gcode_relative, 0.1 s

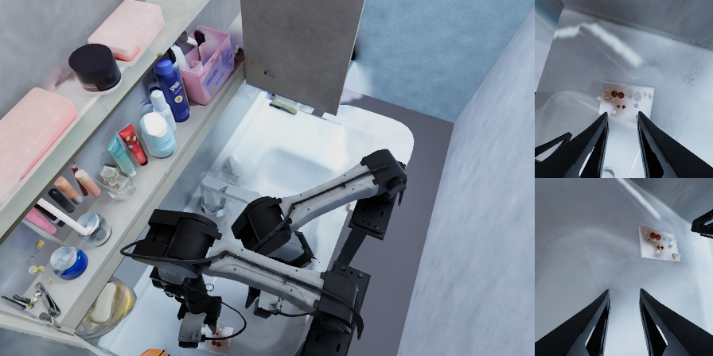R 192 141 24, 17 67 -72, 90 19 38, 40. L 279 253 77, -30 37 -88, 91 38 -15, 39. Camera 66 333 1133, 21 -46 -86, -91 -41 0

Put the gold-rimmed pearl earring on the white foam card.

T1 G91 G1 X-1.4 Y-3.6 Z-0.2 A-0.4 B0.3 C0.0 S40.3
T2 G91 G1 X-1.2 Y0.1 Z2.6 A0.0 B0.0 C0.0 S40.3
